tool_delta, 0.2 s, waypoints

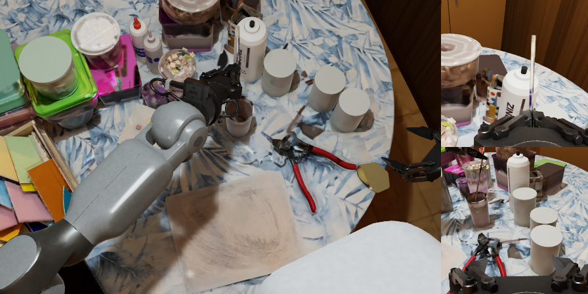R 368 1072 409, -62 57 55, 67 1 74, 89. L 40 1052 586, 39 50 77, 92 -16 -36, 4. Camera 1270, 0 94 35, 100 0 0

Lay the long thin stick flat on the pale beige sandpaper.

L542507466496506504496
